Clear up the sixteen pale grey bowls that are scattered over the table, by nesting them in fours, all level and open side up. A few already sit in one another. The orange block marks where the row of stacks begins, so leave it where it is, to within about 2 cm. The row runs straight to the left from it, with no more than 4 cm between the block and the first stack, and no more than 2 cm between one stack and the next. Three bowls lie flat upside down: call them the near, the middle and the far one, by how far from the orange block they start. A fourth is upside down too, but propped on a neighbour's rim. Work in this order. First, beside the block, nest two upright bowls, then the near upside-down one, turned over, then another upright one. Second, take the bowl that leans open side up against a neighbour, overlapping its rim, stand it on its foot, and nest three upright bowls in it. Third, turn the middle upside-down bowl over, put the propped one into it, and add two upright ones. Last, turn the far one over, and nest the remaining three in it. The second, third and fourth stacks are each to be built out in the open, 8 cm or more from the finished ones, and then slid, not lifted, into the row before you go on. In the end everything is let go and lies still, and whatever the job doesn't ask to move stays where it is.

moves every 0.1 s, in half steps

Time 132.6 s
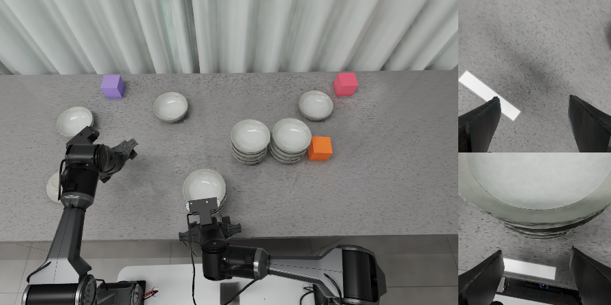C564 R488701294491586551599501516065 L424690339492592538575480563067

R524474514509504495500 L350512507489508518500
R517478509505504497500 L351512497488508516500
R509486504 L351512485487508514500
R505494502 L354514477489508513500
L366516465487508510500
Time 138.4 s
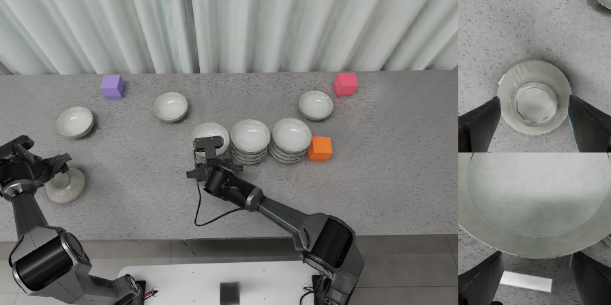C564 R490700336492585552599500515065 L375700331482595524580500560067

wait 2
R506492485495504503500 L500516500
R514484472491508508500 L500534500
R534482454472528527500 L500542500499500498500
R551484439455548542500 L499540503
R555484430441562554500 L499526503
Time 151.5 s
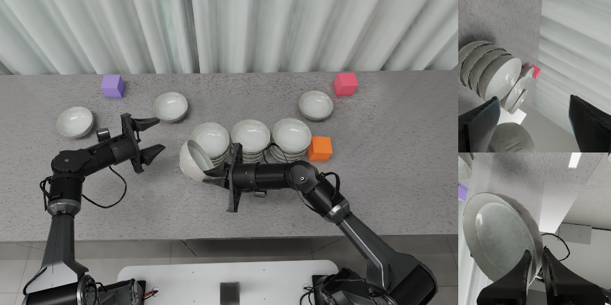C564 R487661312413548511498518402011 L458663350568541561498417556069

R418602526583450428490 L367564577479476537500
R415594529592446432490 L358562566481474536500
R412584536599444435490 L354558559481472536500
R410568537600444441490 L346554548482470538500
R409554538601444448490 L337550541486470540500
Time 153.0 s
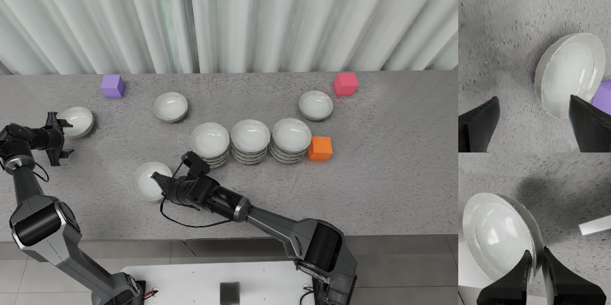C564 R458693315449582527573557462011 L376702366505586551501449586069

R499474510509498504490 L466460501509496520500
R500490504 L469458502509496520500
L470458501509496520500
L472458500509496520500
L477462499507496517500
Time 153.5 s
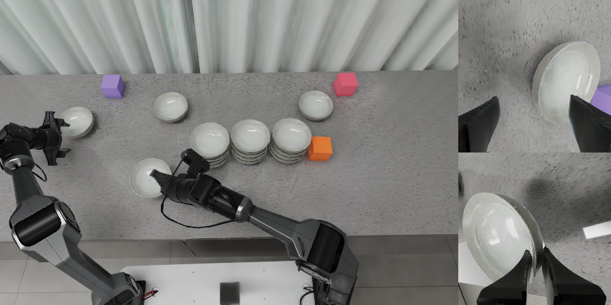C564 R458691316448580529572559465011 L373701367500585552502448585069

L486470499507498512500
L493480499504498507500
L496490500
hold
hold
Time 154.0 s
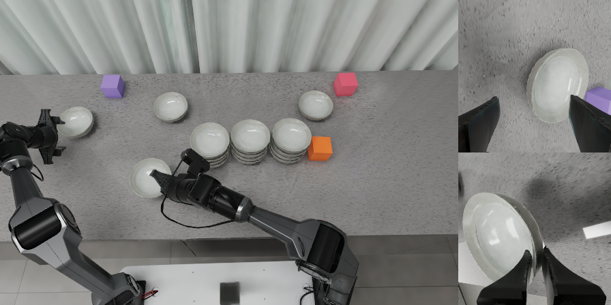C564 R458691316448580529572559465011 L371697367496584554504446584069

hold
R502518495495502496490 L506514506500502496464
R503536489491502492490 L510528510499502494464
R502554483488502486490 L514544517499502489478
R501574477483504482490 L518560524497502486500
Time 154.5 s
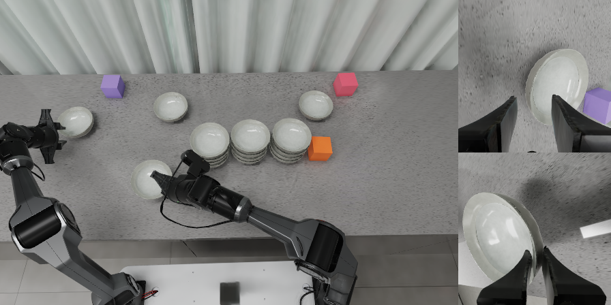C564 R459692315450582528573558464011 L371698367497584554502446584034

R500574479485504486490 L515562523495502487500
R501564486490504490490 L515554523497504490500
R502544492493502495490 L513534515498504492500
R501530493494502497490 L511520512500504496500
R500524496 L511512508
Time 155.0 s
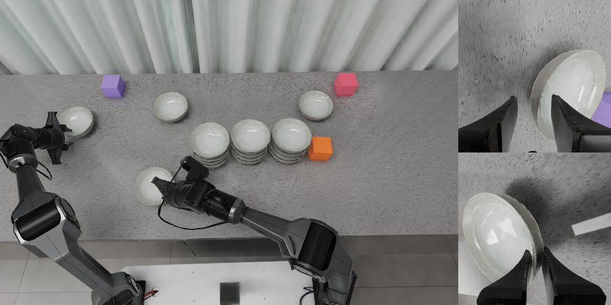C564 R459700313454586525576552461011 L372706370501585553499447585033

R500522496 L510510506
R500522496 L512510505
R500520496 L512510505
R500518496 L511510503
R502512495 L508508502
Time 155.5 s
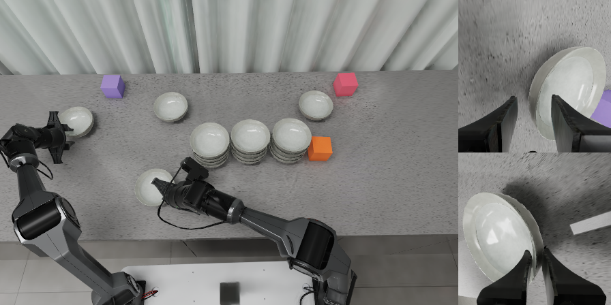C564 R458702313455586524577550460011 L373707371502584553500447585033

R501506497 L504506500
L502504499
hold
hold
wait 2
R500500500500500500522 L502500499497500499468
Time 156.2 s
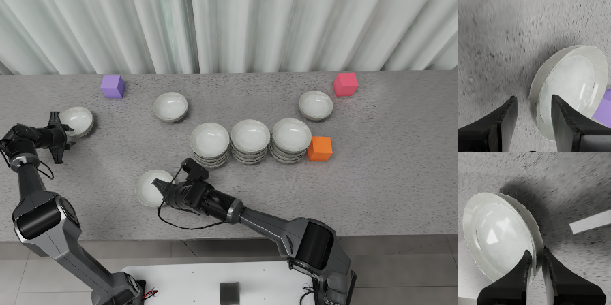C564 R459703313456587523576550459013 L373707371502585553500447585025

R500500500500500500522 L500500500497500499468
R500500500500500500515 L502500499500500500483
L501498497500500500492
L499498498500500500492
L499498498500500500492
hold
R510482494 L506478499
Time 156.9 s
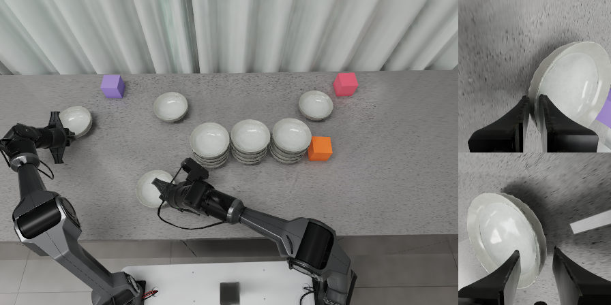C564 R458703313455586523576550459031 L373707371503585553500447585010

R519462489 L512454498503500501492
R531424503502502499500 L548436484502506499492
R538396518502504499500 L579420474503512501492
R557388553503508498500 L609414457502516503492
R579394584503512496500 L625420445501518502492
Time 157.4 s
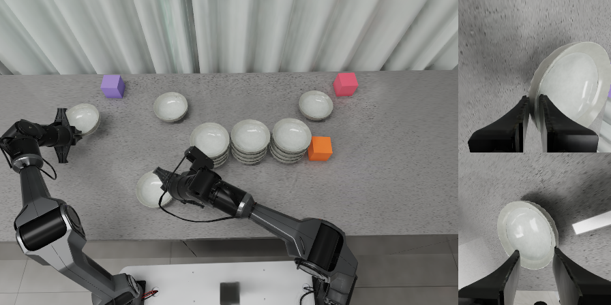C564 R464686317455586526574552457031 L387696366507585552506448585010

R599418607506514499500 L629432432501518502492
R609434613510516501500 L627444424501518502492
R615452610513516502500 L624458414501520502492
R616460609513516502500 L618470408500520500492
R622470603512516500500 L611486400500520500492
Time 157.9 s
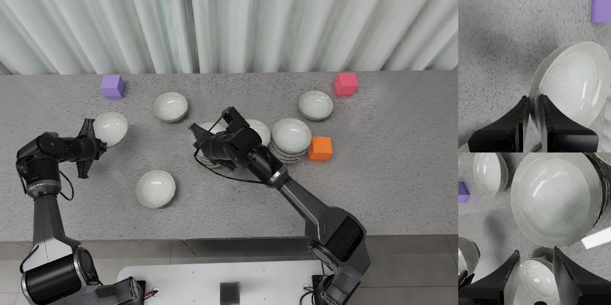C564 R486674341458583537567556451031 L415684348514585551519447583010

R628480600511516499500 L606498394500520500492
R633488593510516497500 L598514389497520499492
R635492589509516495500 L592526386497520499492
R638496583506518494500 L578540390496518500492
R642500576505518493500 L567552395496518500492
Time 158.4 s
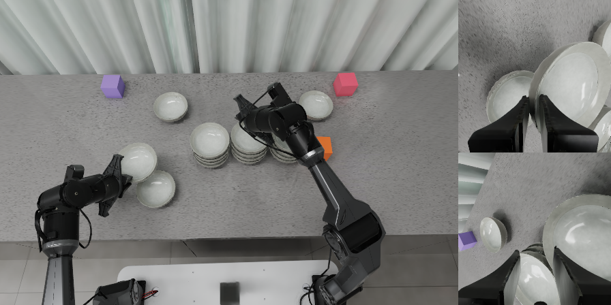C564 R515672360466582547561557445031 L437685321521584550532446578010

R647506566503516494500 L546554426496512500492
R650510558501516493500 L527552455495508498492
R652518550498514492500 L509534488
R652524541495514491500 L500520509
R652536534492514493500 L499512519
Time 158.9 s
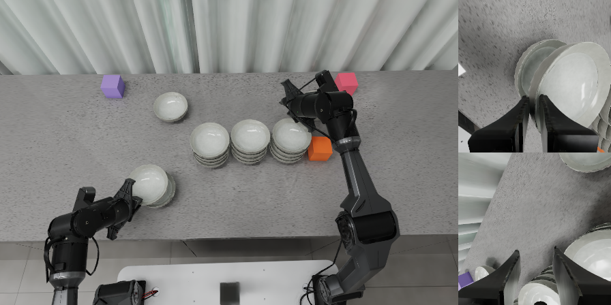C564 R547673372478582552555555437031 L442691310524585547536447577010

R653544531490514494500 L497512520
R650554526495514496500 L497512520
R647562520500514496500 L497512520
R629580521503512496500 L498512517
R614592523503512498500 L498510513
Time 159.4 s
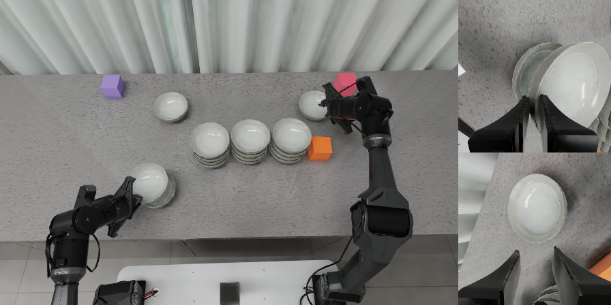C564 R578684377488584553550551430031 L442692312524585547536447577010

R570588523503506501500 L499504507
R537578521
R511546515
R500522509
R499508503
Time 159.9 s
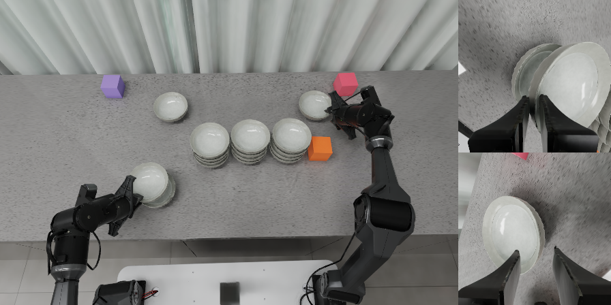C564 R585695379489584554549552430031 L442693313524585546535448578010

R500506500
R500508500
R500506500
hold
hold
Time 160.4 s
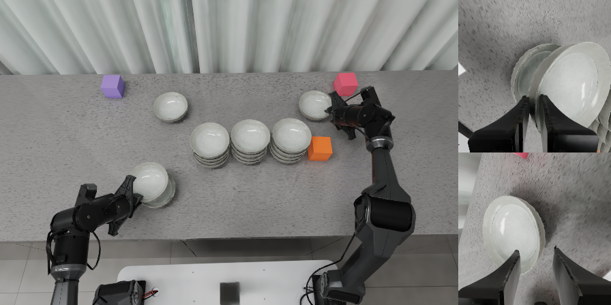C564 R585695379488583554548553430031 L442693313524585547536447577010

hold
hold
hold
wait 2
R501516511499502498500 L509522500498500508492
R504534519 L517542497494500515492
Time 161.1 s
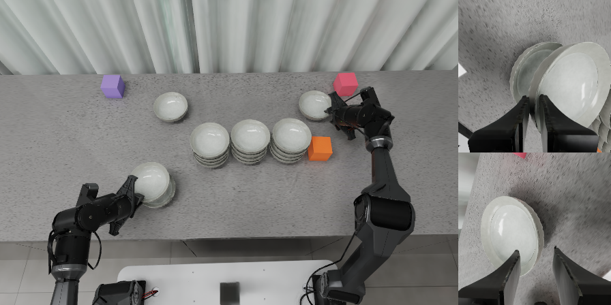C564 R585697380488583554548552430031 L444694313523586546538448577010

R501540527 L511554499495498512492
R495538528 L500556500496496509492
R493520520 L496536500
R493500513 L496520500
R495488507 L493508499
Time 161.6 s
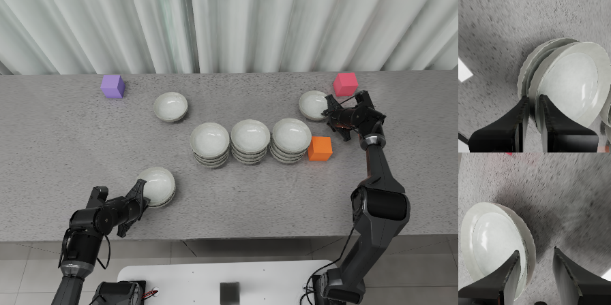C564 R586705383488584552547551428031 L445701313520587545539451578010

R494486506 L493508499
R496486505 L495508498
R494486506 L495506498
R496486505 L495506498
R497490504 L497504499
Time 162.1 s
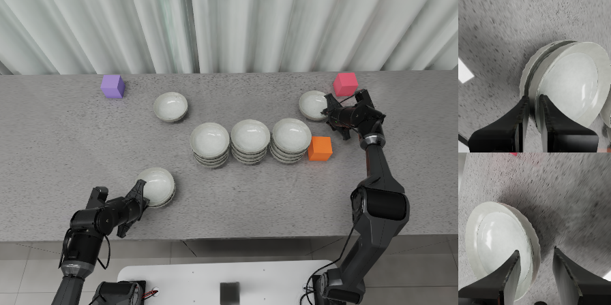C564 R585704384488584553548552429031 L444701313518588545539452578010

R498494501
hold
hold
hold
hold
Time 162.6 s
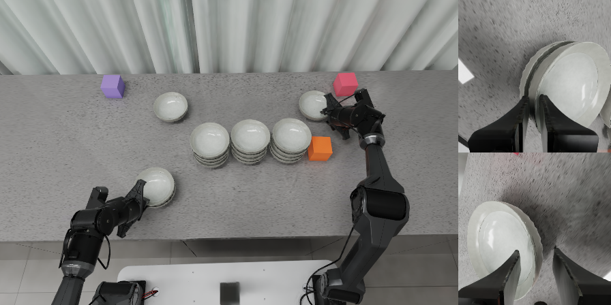C564 R585704384488584553547552429031 L444702313518588545539452578010

R502498499499500498469 L499500498500500500524
R502498499499500498469 L499500498500500500524
R502498499500500500484 L499500498500500500516
R499500498498500501491
R499500498498500501490
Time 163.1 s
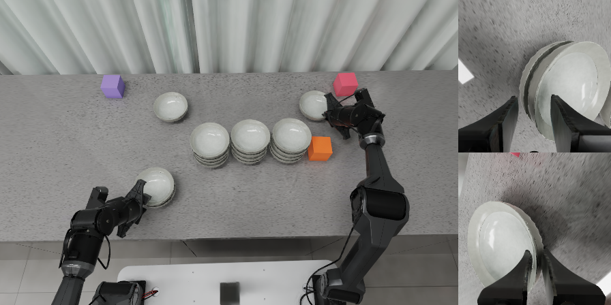C564 R585704384489584553548552429010 L444702313518587545539452578032

R499500498498500501490
hold
R497474502503500501490 L497480490
R493450504 L493462483
R456428504504492500490 L496434505
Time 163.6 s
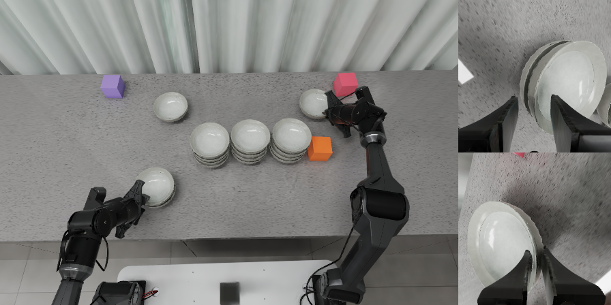C564 R584700384488584553547552429010 L444698312518587545539451578032

R419416502504486500490 L496416530499500498500
R382416498503480501490 L500416578501498497500
R360422492500476500490 L502428614498496497500
R353430484500474500490 L507448638500494496500
R355438479500474500490 L508462649502494495500
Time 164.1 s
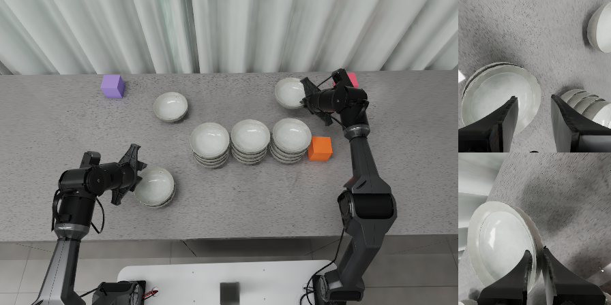C564 R559684384480583551558552438010 L444683333519586547537449578032

R355448471504476500490 L509480651503494494500
R354452470508476502490 L511492654506494494500
R358458463513476502490 L515504652509494495500
R359452458516476505490 L518512650512496493500
R360448451517476506490 L520520638513496495500
